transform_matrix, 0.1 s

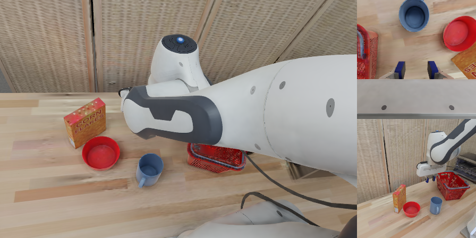R 352 103 212, 3 -1 -100, 14 99 -1, 41. Camera -16 245 806, 51 -29 -81, -17 -96 24
matrix: -0.989 0.143 0.033 0.352 0.143 0.990 -0.012 0.103 -0.035 -0.007 -0.999 0.212; gripper: 0.041

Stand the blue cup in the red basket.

matrix: -0.987 0.160 0.027 0.328 0.159 0.987 -0.007 0.116 -0.028 -0.003 -1.000 0.197; gripper: 0.040
